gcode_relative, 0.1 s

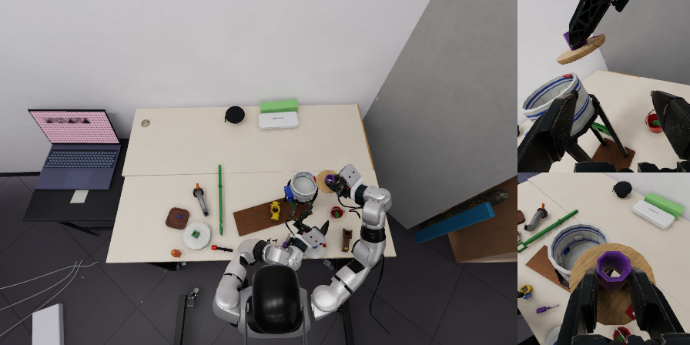R 372 -200 319, 61 60 -52, 72 -70 2, 28. L 264 -157 269, 79 -61 -3, -57 -73 -37, 70. Camera 20 39 1116, 44 0 -90, -2 -100 -1

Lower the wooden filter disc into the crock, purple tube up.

T1 G91 G1 X1.1 Y8.4 Z1.4 A-0.1 B0.1 C1.7 S15.5
